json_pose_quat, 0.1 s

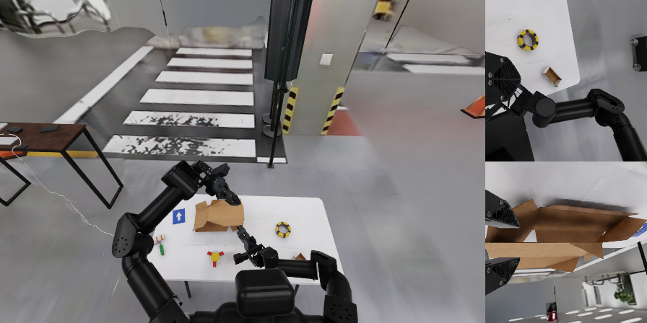R 522 75 112, 80 51 -31, 34 3 94, 41. L 452 83 519, -18 -70 -69, -97 24 0, 0. Camera -52 58 1299, 70 1 -71, 3 -100 2
{"right": {"position": [0.522, 0.075, 0.112], "rotation": [0.242, 0.443, 0.677, 0.536], "gripper": 0.041}, "left": {"position": [0.452, 0.083, 0.519], "rotation": [0.311, 0.568, -0.723, 0.242], "gripper": 0.000}}

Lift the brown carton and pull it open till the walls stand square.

{"right": {"position": [0.521, 0.077, 0.113], "rotation": [0.241, 0.441, 0.676, 0.538], "gripper": 0.040}, "left": {"position": [0.451, 0.083, 0.519], "rotation": [0.311, 0.568, -0.722, 0.242]}}
